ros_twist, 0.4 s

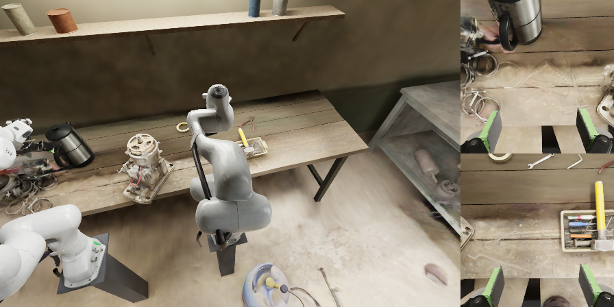R 347 -405 383, 47 0 -88, 2 -100 1, 88. L 352 411 391, 48 0 -88, 0 -100 0, 87. Camera -520 -261 1154, 63 -17 -76, -26 -97 0

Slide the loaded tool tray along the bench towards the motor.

right_twist: {linear: {x: 0.037, y: -0.076, z: -0.042}, angular: {x: -0.07, y: 0.06, z: 0.31}}
right_gripper: {position: 0.088}
left_twist: {linear: {x: 0.000, y: 0.000, z: 0.000}, angular: {x: 0.00, y: 0.00, z: 0.00}}
left_gripper: {position: 0.087}
